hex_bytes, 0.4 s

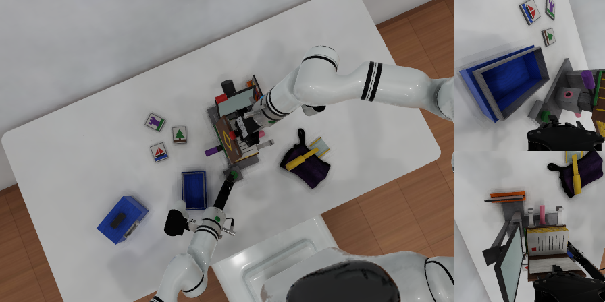R 30 869 142, -36 92 -15, 37 -1 -93, 0. L 14 1033 40, 27 71 65, 28 -70 66, 0. Camera 1087, 1 99 12, 100 -1 0

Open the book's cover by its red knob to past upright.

6D17F37F581989A7D8CA48057E37F67FF8047F8FFF
